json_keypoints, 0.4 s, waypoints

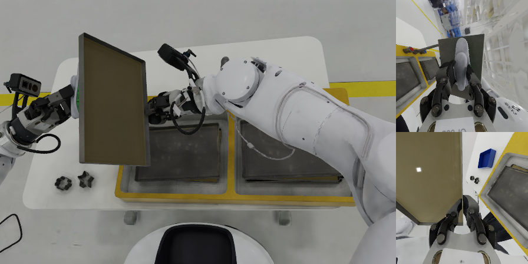R 469 20 294, 4 92 -38, 25 -38 -89, 2. L 473 156 381, 52 -84 16, -26 2 96, 23. Camera 145 -211 867, 42 17 -89, 4 -98 -17
{"right": {"points": [463.3, -90.9, 339.7, 465.8, 24.0, 303.7, 471.3, 15.7, 284.2]}, "left": {"points": [409.8, 256.0, 361.6, 466.9, 156.1, 401.7, 478.1, 155.1, 360.6]}}

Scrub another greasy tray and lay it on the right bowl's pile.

{"right": {"points": [504.0, -80.7, 353.9, 545.6, 21.9, 306.8, 552.2, 10.4, 291.8]}, "left": {"points": [468.9, 321.6, 445.2, 519.7, 212.7, 452.1, 530.1, 218.3, 435.9]}}
